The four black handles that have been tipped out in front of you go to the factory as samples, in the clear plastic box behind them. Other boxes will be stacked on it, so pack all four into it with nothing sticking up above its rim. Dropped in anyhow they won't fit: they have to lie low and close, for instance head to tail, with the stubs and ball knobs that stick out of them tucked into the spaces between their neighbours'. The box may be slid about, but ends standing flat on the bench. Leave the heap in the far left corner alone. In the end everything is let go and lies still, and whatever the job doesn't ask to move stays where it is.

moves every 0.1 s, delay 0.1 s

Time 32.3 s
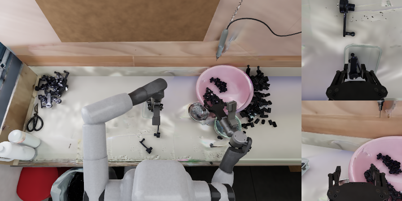C567 R589733347473526592596502528072e588757221 L512758334499600496400499504030e451663296

L504504479499503502500
L504504482499503501495
L505503482499503500495
L506502483499503500500
L504501487
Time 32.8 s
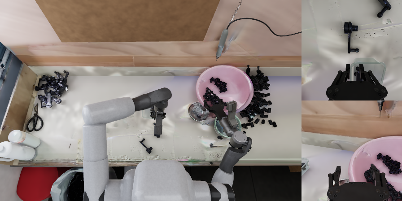C567 R589733347473526592596502528072e588757221 L515760322497600493401498510022e452660295

L504501490500502500500
L503501491
L503501493499502501500
L503500494
L503500494
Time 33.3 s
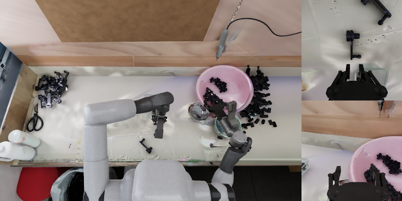C567 R589733347473526592596502528072e588757221 L516761318496600492401497513022e453659295

L502501493
L501501495
L501499498
hold
hold
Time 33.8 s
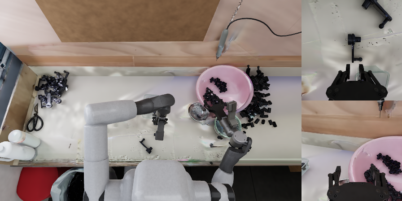C567 R589733347473526592596502528072e588757221 L517761316496600492401497513022e454660295

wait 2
L501513499
L501525498500499501500
L499523496
L498519498
L498517499
L498517498
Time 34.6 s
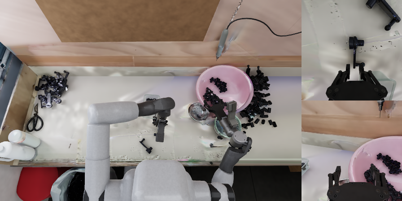C567 R589733347473526592596502528072e588757221 L517771315496600493401497512022e455664296

L499514498e498515505
L499512499e497515505
L500507499
L499505500
L499506501
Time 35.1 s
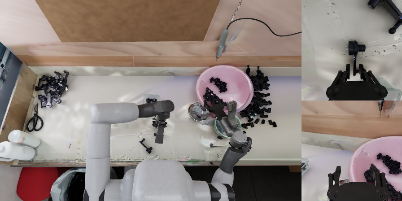C567 R589733347473526592596502528072e588757221 L517775314495600492401496513022e455668298

L499508500
L499509500
L499507500e497510503
L499504500e497508502
hold
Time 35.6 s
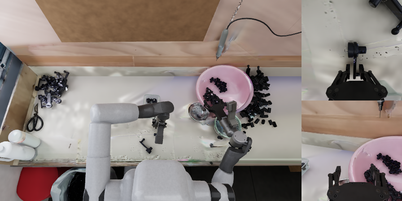C567 R589733347473526592596502528072e588757221 L516778314495600492401496513022e455670299

hold
hold
L499500501500500501478
L499500501500500501478
L500500500500500500488
